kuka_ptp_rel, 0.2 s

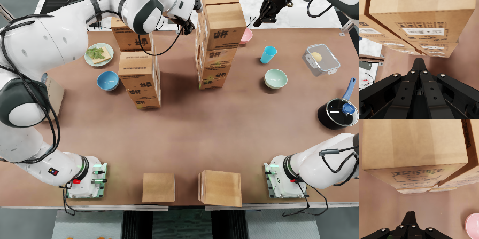R joints 34 2 -21 -97 18 105 -82, 568 -312 443, 5 31 -95, 100 3 7, 0. L joints -28 16 -20 -90 3 139 33, 549 -29 446, 35 -43 -83, -93 -21 -29, 1. Camera -96 15 1025, 36 1 -93, 0 -100 -1

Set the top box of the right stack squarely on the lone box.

R: PTP_REL {A1 -0.15, A2 0.02, A3 0.15, A4 0.07, A5 0.00, A6 -0.21, A7 -0.18}
L: PTP_REL {A1 0.29, A2 -0.07, A3 -0.24, A4 -0.20, A5 -0.37, A6 0.14, A7 0.62}
L: GRIP(0.0)
